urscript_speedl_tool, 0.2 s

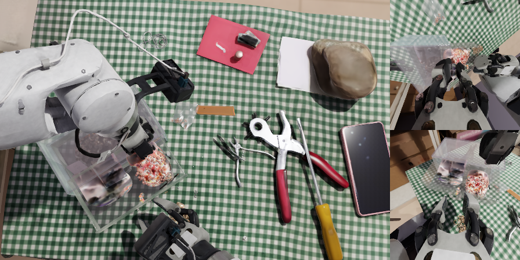R -77 867 2, -69 41 59, 65 -1 76, 38. L -87 821 115, 19 97 -16, 59 -25 -77, 10. Camera 941, 0 99 17, 100 0 0

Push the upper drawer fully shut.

speedl(in_tool([0.024, 0.020, 0.065, 0.00, 0.00, 0.00]), a=5) # right
rq_move(173) # right
speedl(in_tool([0.123, -0.057, -0.006, 0.21, 0.22, -0.10]), a=5) # left
rq_move(245) # left
